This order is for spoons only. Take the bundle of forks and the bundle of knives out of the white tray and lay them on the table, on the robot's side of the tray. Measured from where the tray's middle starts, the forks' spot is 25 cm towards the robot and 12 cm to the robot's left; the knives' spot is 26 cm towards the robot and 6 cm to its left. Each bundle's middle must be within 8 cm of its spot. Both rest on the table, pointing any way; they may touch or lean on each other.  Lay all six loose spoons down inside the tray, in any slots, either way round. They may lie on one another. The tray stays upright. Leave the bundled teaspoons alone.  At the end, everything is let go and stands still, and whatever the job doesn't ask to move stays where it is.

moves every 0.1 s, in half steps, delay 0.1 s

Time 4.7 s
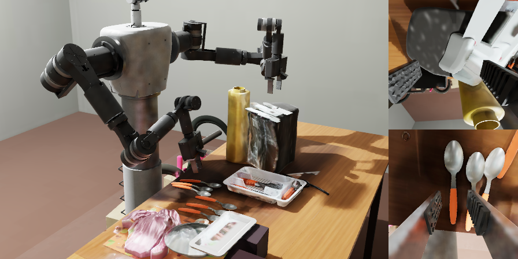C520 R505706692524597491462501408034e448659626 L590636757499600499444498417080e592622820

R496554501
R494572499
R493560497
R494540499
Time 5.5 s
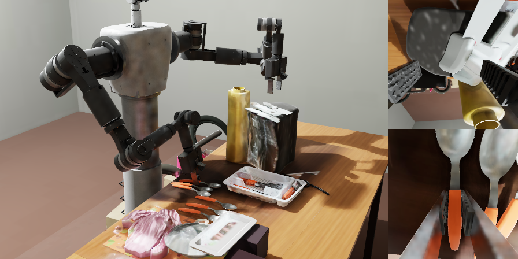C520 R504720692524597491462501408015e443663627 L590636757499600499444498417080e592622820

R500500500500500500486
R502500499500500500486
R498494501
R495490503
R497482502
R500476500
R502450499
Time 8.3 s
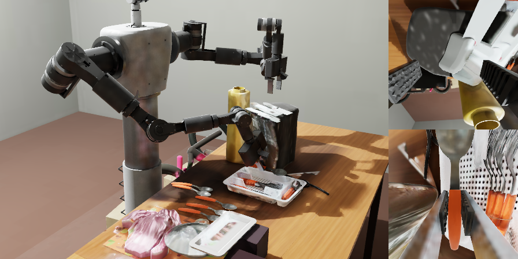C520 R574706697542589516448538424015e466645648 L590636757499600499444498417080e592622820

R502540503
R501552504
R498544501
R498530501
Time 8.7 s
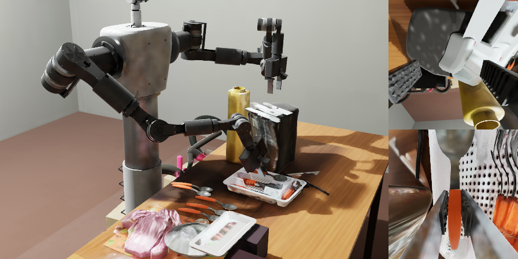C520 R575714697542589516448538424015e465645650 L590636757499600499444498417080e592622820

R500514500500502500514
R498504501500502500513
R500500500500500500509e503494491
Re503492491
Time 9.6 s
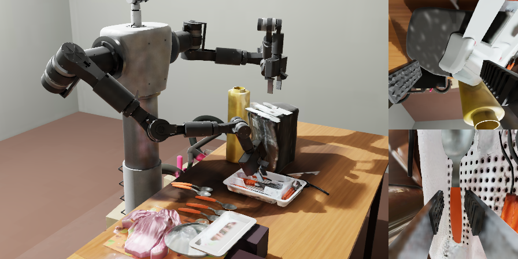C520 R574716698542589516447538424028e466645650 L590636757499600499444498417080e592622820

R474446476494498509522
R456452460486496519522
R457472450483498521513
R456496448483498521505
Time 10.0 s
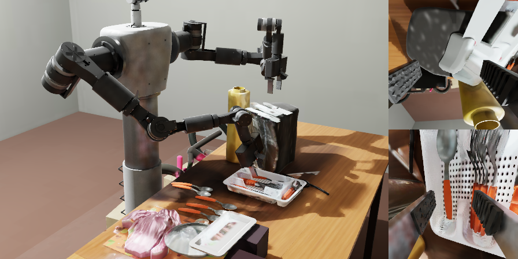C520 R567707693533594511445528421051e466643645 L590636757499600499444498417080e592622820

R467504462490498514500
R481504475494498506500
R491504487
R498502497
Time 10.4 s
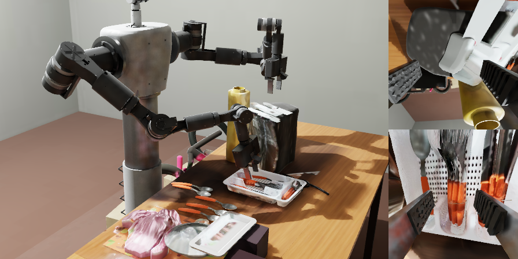C520 R561708686524597504444518419054e467641642 L590636757499600499444498417080e592622820

hold
hold
R506512494500502500500
R511526488
R511534491
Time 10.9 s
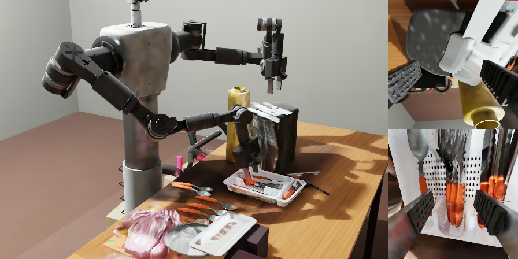C520 R561709684524597504443517419054e467641642 L590636757499600499444498417080e592622820

R511536498501502502500
R508532502
R505526504
R501514502500500500460
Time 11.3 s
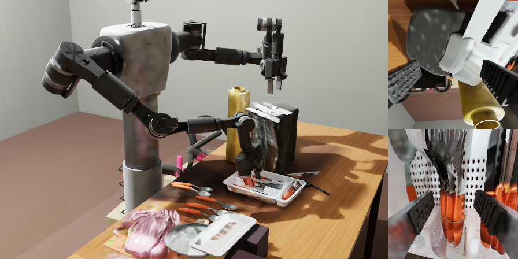C520 R564716683524597504443517420054e468641645 L590636757499600499444498417080e592622820

R501506502500500500460
R500502500500500500462
R500500500500500500467
R500500500500500500467
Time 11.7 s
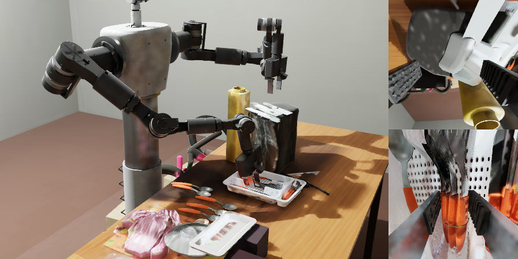C520 R564717683524597504442518420035e468641645 L590636757499600499444498417080e592622820

R500500500500500500467
R500488500
R500474500
R502452499
R502434499
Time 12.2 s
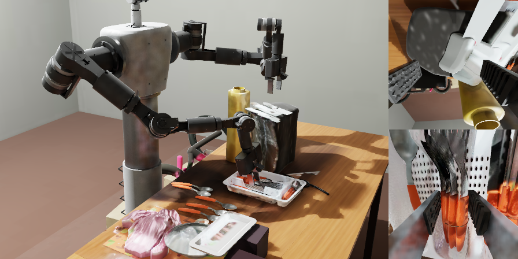C520 R564714684524597504443517420035e468641645 L590636757499600499444498417080e592622820

R481434525503494498490
R460444551507488496490
R439476574508482494490
R426502591511480495490
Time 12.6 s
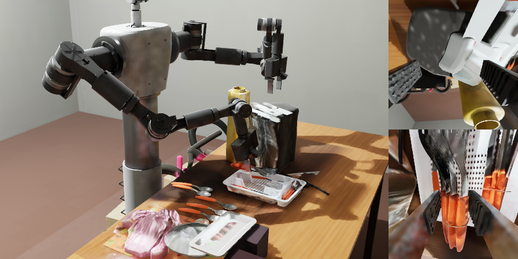C520 R560702689525597507446520418035e467641642 L590636757499600499444498417080e592622820

R424514602513476494490
R430516607513474494490
R439516613514476496490
R448514617514476496490
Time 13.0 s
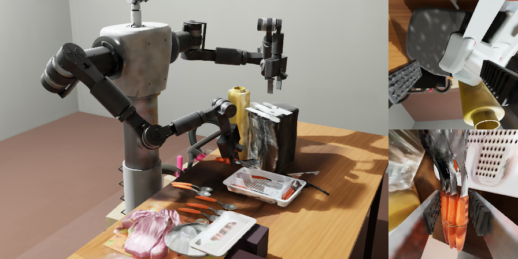C520 R544704712527594521463530412035e460651643 L590636757499600499444498417080e592622820

R456510611511480495490
R462510602508484497490
R474506575506490498490
R485504549504494499490
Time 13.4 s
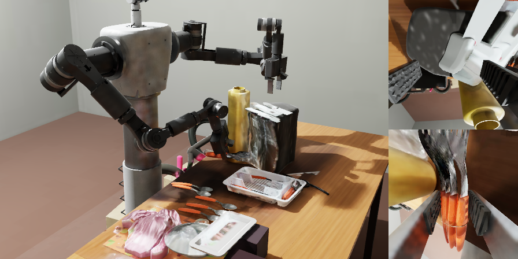C520 R535705733526591531476538410035e457656650 L590636757499600499444498417080e592622820

R493502522
R498500508
hold
hold
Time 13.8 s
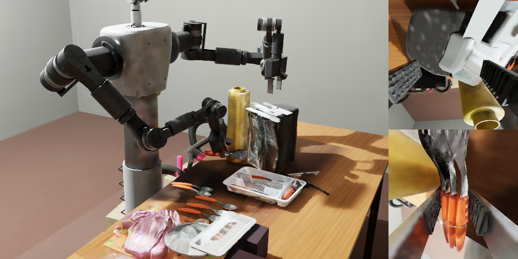C520 R534706737526591533478539411035e456656653 L590636757499600499444498417080e592622820

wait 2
R500514500
R500528500
R497542499
R497550499
R497542499
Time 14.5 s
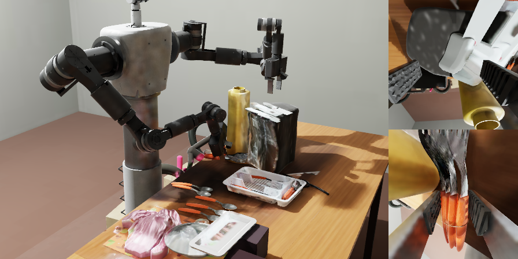C520 R535711738526591534478539411035e455658654 L590636757499600499444498417080e592622820

R497530499
R498516501498502501514
R497506499498500501514
R499502498500500500511
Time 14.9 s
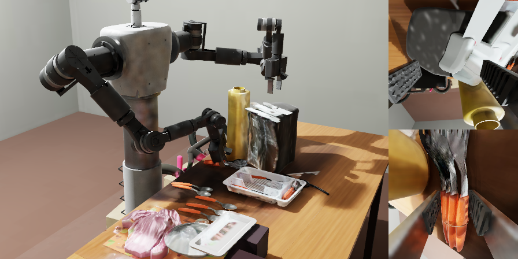C520 R534717737526591532477538410042e454659654 L590636757499600499444498417080e592622820

hold
hold
hold
R499492498
R499482498
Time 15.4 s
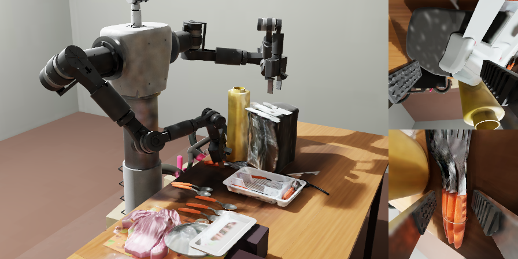C520 R534717738526591533478538410048e454659654 L590636757499600499444498417080e592622820

R497468495
R496456493
R482448466496504501500
R469442443492508503500
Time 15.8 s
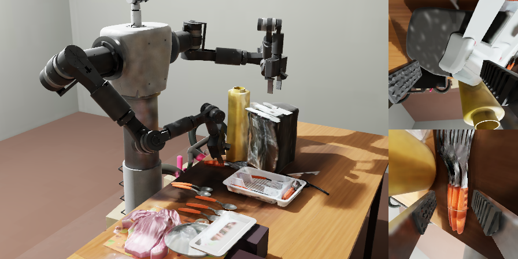C520 R532710736525591532477538410048e454658652 L590636757499600499444498417080e592622820

R458464415486512504493
R448488397483516504493
R444502391482518505493
R443508389479518509495
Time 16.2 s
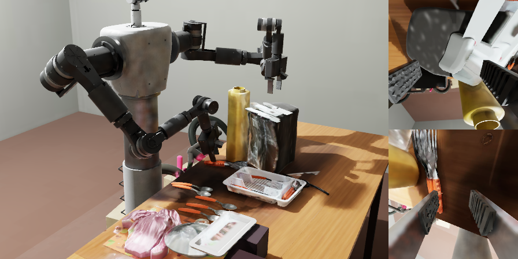C520 R522704719524595521466528410039e452659641 L590636757499600499444498417080e592622820

R443506389479518509493
R444504391479520509495
R442506392481518508495e465514451
R442506392483516507500e459516450
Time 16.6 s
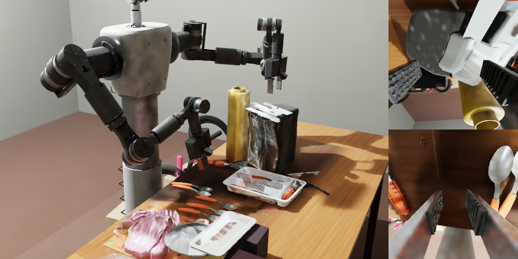C520 R510705697519598503453512413030e447660629 L590636757499600499444498417080e592622820

R444508402486514507500
R451506412489512505500
R469504439492508503500
R479504458496504501500
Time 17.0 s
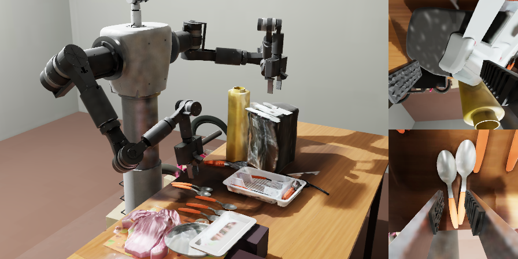C520 R500706678515598492445501417028e440662619 L590636757499600499444498417080e592622820

R489500481
R496500491
hold
hold
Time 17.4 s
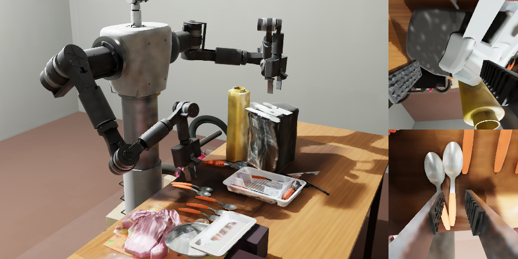C520 R498706674515598490444501417028e438662616 L590636757499600499444498417080e592622820

hold
R500516500
R498530501
R497550502501502502500
R496570501
R493558500
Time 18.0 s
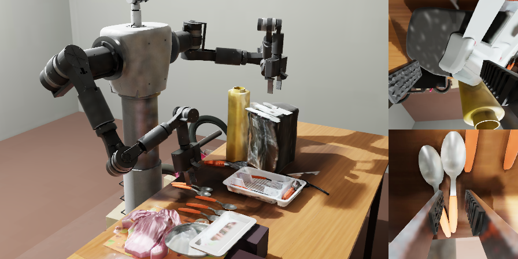C520 R498713675515598491443501418028e435664616 L590636757499600499444498417080e592622820

R493538500
R497518499498500501472
R497508499498500501472
R499502503500500500488
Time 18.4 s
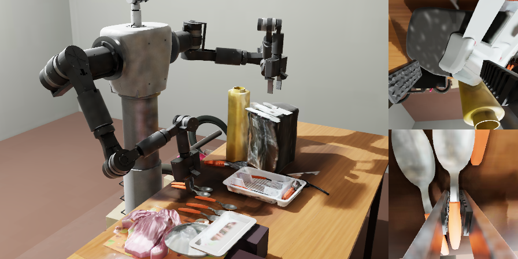C520 R497720674514599491443500418013e433666617 L590636757499600499444498417080e592622820

R500500500500500500489
R500500500500500500489
hold
R500488500
R500476500
R500452500
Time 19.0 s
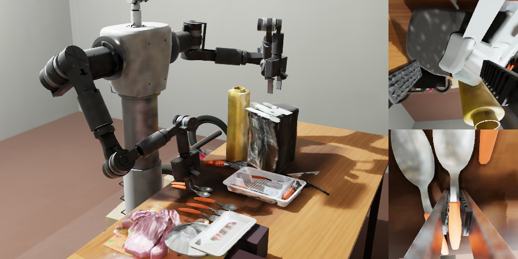C520 R497720674514599490443500418013e433666617 L590636757499600499444498417080e592622820

R502434499
R534430504502500496490
R565434507506500494490
R597458512507500493490
